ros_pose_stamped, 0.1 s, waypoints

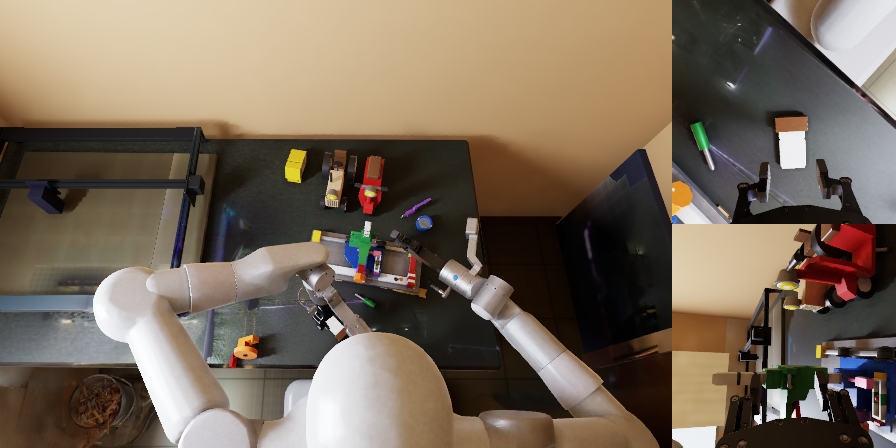R 464 -104 174, 65 74 -20, 6 -31 -95, 50. L 292 62 70, -17 -17 -97, -69 72 0, 45. Camera 36 52 1191, 42 0 -91, 0 -100 0
right_pose: {position: {x: 0.4645, y: -0.1044, z: 0.1743}, orientation: {x: -0.753, y: 0.182, z: -0.294, w: 0.560}}
right_gripper: {position: 0.0502}
left_pose: {position: {x: 0.2924, y: 0.0617, z: 0.0699}, orientation: {x: 0.371, y: -0.920, z: 0.047, w: 0.114}}
left_gripper: {position: 0.0447}

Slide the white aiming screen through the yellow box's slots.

right_pose: {position: {x: 0.4646, y: -0.1039, z: 0.1743}, orientation: {x: -0.753, y: 0.183, z: -0.291, w: 0.561}}
right_gripper: {position: 0.0499}
left_pose: {position: {x: 0.2904, y: 0.0617, z: 0.0659}, orientation: {x: 0.367, y: -0.921, z: 0.051, w: 0.123}}
left_gripper: {position: 0.0457}
